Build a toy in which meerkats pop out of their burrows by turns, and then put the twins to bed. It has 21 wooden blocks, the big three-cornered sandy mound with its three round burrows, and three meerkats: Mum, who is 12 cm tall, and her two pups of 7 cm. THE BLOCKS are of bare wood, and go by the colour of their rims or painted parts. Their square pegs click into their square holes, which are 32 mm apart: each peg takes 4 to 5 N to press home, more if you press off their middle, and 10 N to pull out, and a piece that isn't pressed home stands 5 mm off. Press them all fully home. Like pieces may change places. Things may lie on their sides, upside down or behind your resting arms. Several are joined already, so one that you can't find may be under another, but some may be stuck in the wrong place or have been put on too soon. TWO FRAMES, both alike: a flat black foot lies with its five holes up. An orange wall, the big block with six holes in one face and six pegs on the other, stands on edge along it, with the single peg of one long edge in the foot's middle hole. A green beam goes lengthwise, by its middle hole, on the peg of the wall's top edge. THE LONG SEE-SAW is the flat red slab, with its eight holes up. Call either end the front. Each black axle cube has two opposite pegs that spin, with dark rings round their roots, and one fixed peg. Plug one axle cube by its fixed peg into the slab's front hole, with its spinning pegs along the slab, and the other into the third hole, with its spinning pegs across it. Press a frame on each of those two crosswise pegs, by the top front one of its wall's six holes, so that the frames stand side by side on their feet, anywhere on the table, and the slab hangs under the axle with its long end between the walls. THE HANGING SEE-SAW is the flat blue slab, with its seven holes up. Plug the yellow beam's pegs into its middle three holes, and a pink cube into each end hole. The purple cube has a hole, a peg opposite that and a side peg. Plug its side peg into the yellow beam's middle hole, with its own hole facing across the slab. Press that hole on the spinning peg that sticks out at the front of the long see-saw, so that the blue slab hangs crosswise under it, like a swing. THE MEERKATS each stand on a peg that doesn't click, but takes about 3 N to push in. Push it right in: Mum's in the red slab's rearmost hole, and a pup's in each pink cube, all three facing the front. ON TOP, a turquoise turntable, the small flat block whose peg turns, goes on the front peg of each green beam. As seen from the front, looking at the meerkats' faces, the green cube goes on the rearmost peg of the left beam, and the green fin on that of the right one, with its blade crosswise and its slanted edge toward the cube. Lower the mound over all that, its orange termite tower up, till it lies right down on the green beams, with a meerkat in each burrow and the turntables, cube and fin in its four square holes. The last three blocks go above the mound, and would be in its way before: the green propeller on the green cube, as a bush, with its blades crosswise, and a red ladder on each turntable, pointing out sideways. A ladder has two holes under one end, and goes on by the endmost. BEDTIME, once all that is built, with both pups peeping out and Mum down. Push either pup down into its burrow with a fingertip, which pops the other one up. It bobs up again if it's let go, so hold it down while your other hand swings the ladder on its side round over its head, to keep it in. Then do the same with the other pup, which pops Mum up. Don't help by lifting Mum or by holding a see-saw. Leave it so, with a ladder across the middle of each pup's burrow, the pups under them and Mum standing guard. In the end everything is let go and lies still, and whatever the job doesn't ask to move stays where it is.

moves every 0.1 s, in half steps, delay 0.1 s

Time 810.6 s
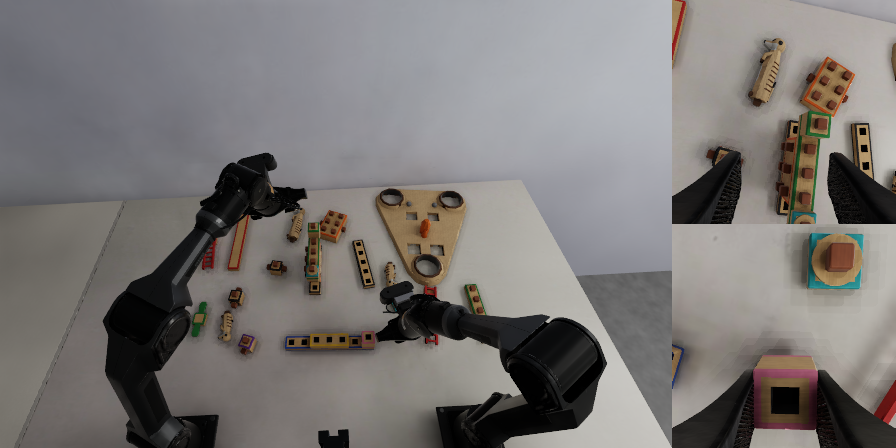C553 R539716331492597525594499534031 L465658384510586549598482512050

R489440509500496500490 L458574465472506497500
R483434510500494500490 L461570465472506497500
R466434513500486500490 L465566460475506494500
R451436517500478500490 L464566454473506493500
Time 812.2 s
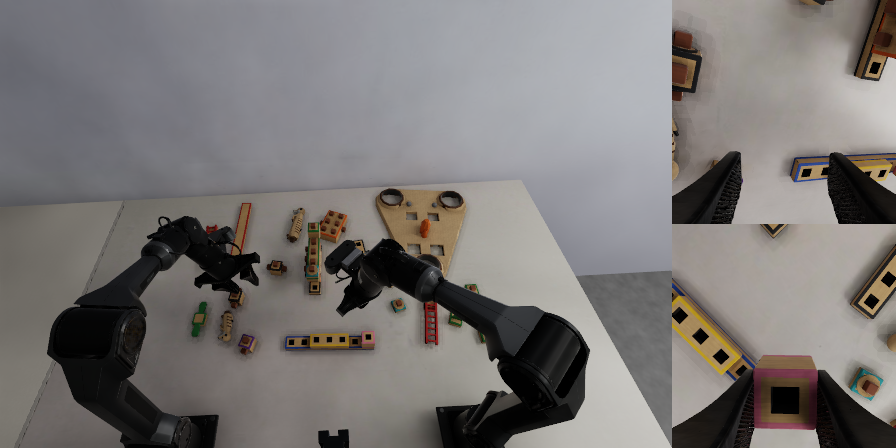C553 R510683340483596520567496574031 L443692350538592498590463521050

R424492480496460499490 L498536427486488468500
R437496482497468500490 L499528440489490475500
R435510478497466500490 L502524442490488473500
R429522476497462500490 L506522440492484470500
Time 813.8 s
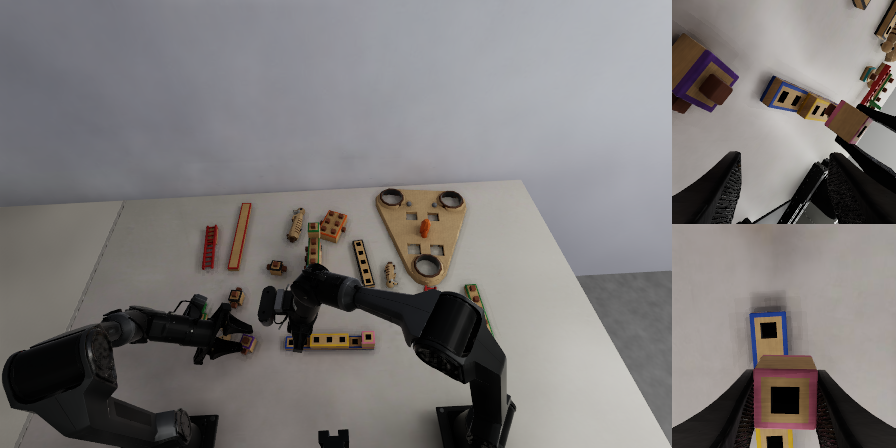C553 R476702329477597502505499600031 L445700322577562511550429549050

R468510487501490506490 L507504487498494496500
R474508491500494507490 L505504489
R480508493498496506490 L504506491
R482512494 L504506491
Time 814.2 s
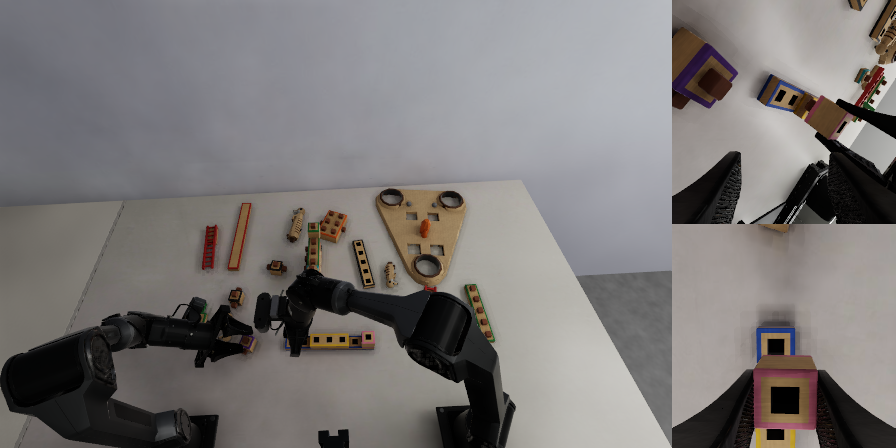C553 R473705328476597501500499600031 L446700321578561514548428549050

R486516492 L504504491
R487516493 L504504491
R489514495 L504504491
R490510493 L505504489
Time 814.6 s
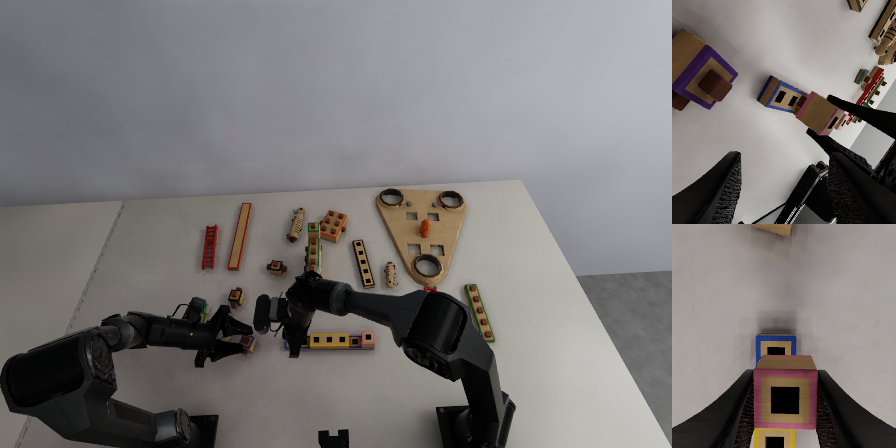C553 R472708328475597501499499600031 L446700321578561514548427549050

R490504493 L505506489
R492502494 L503504492
R492500494 L502504494
R490500493 L502504494
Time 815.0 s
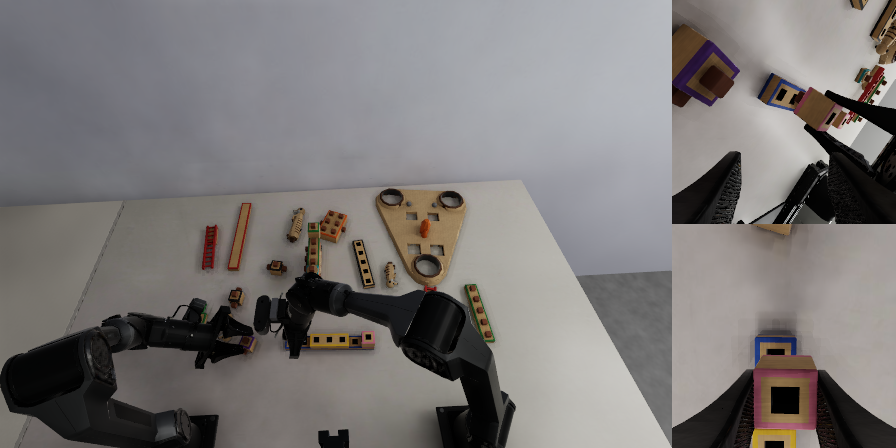C553 R472708328475597501499499600031 L446700321578561514548428550050

R490500493 L504504495
R490500493 L504504495
R492500494 L502504494
R492500494 L502504494
R490500493 L505504494
R490500493 L505504494
R490500493 L503504492
R492500494 L502504494
R490506490 L503504492
R491510489497498500490 L503504492
R491514486 L503504492
R492514484497498498490 L503504492
R491508489 L505504494
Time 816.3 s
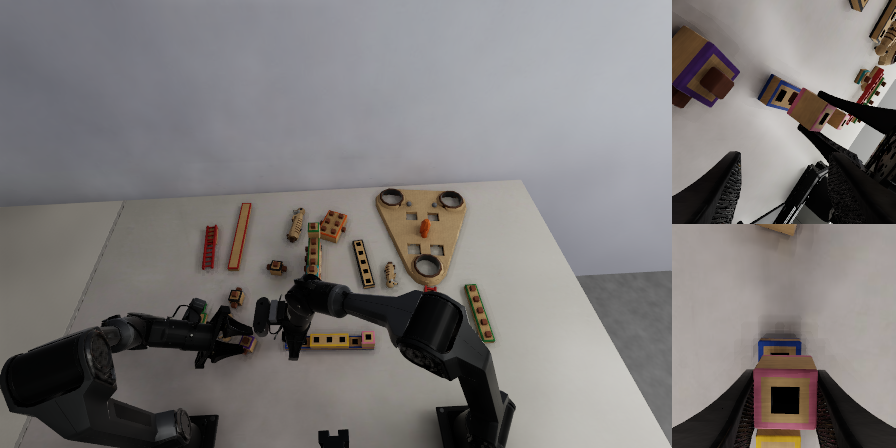C553 R471710327475597500499500600031 L446700321578561514547428550050

R493504493 L504502495
R494498495
R492496497
R494496495
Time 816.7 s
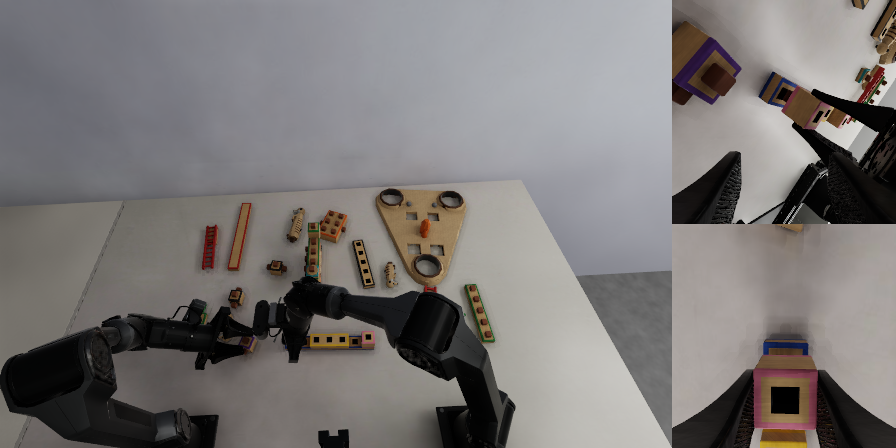C553 R471711326476597499498501600031 L446700320578561514547428550050

R494496495
R494496495
R494496495
R494496495
R492496497
R494496498
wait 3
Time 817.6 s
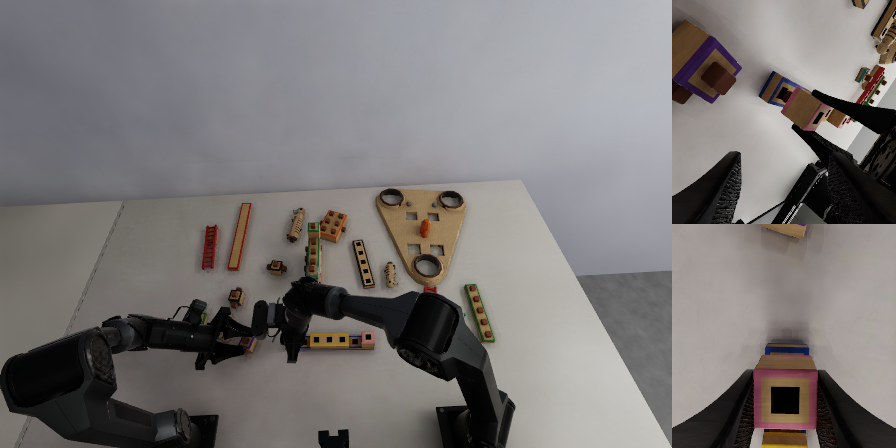C553 R470711326476597499498500600031 L446700320578561514547428550050

R500504497
R500508497
R501510498
R501512498499502502490
R498512499
R498514499
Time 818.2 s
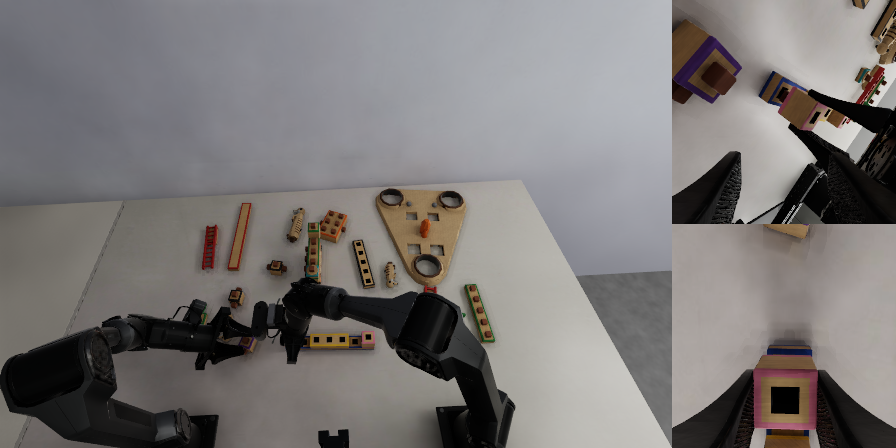C553 R470712325476597499498501600031 L446700320578561514547428551050

R500512500
R502508501
R503508500
R503508500
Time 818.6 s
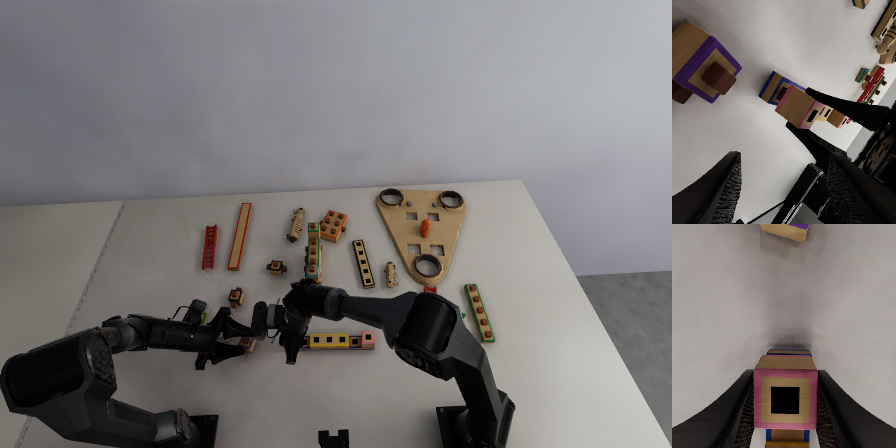C553 R470712325475597499499501600031 L446700320578561514547428551050

R503510500
R503510500
R503510500
R503510500
R503508500
R504508498
R506508499
R506508499
R506508499
R511510498498498496490
R517510500496498495490
R518510498496498495490
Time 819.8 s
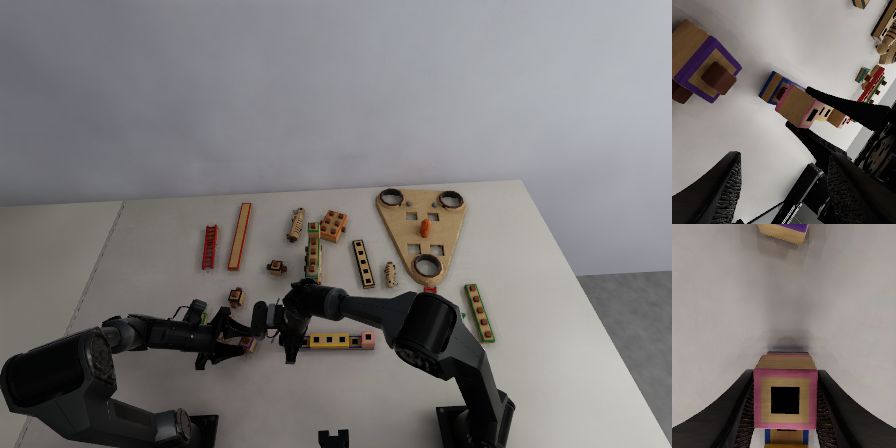C553 R469712326474597499499501600031 L446700320578561514547428551050

R518510496496500495490
R519510494497500493490
R519510494497500493490
R517510493497500493490
R516512494497498493490
R513512495497498493490
R513512495497498493490
R512512497497500493490
R512514497497500493490
R512514497497500493490
R512514497497498493490
R512514497497498493490
R512514497497498493490
R512514497497500493490
R512514497497500493490
R510514497497500493490
R511514495497498493490
R510514497
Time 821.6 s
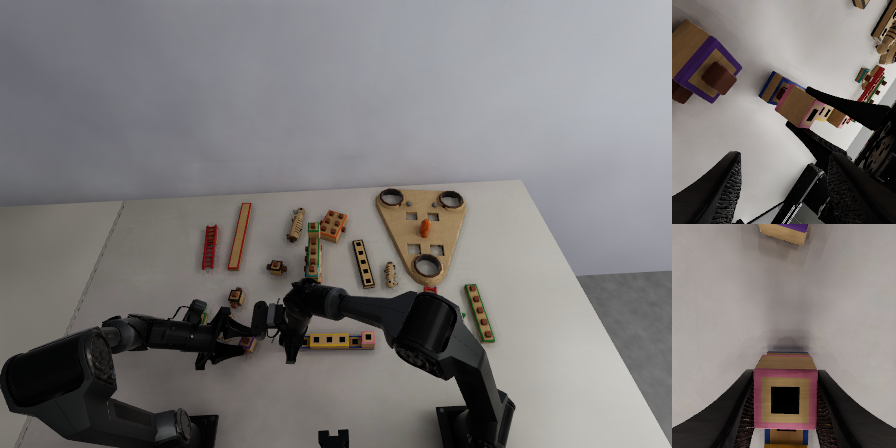C553 R469712326474596499499501600031 L446700320578561514547428551050

R511514495
R511514495
R511514495
R512514497
R512514497
R510512497
R510512497
R514512498
R518510498
R520510500
R522512496497500493490
R522512496497500493490
R521512495497500493490
R518512496499500494490
R517512497497500493490
R517512497497500493490
R516512499497500493490
R513514499
R513516499
R513514499
R513514499
R513514499
R513514499
R513514499
R513514499
R513514499
R513514499
R511514498
R513514499
R513514499
R513514499
R513514499
R516512499
R520510500
R520510500499500494490
R521512498499500494490
R521512498499500494490
R521512495497500493490
R520512497497500493490
R517512497497500493490
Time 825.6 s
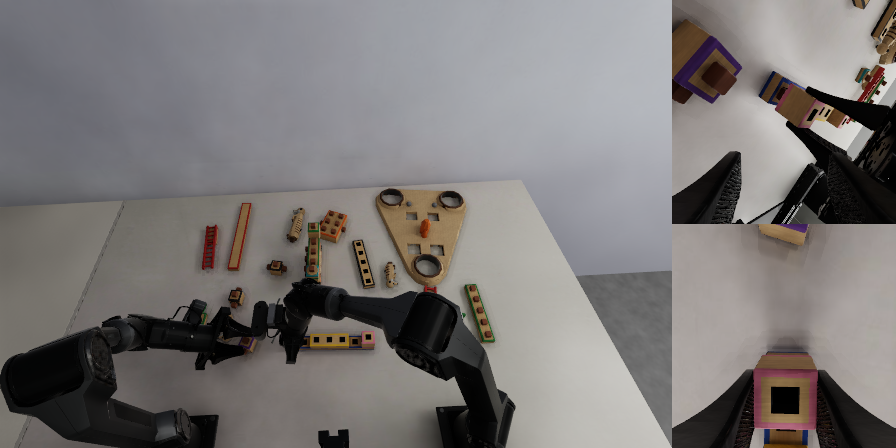C553 R469712326473596499498501600031 L446700320578561514547428551050

R516512499497500493490
R516512499497500493490
R516514499497500493490
R513516499497500493490
R513516499497500493490
R513516499497500493490
R513516499
R513514499
R514516501
R513516499
R513516499
R514516498
R514516498
R513514499
R513516499
R513516499
R513516499
R510508500500500497490
R506500499
R506496499501500498490
R504494498
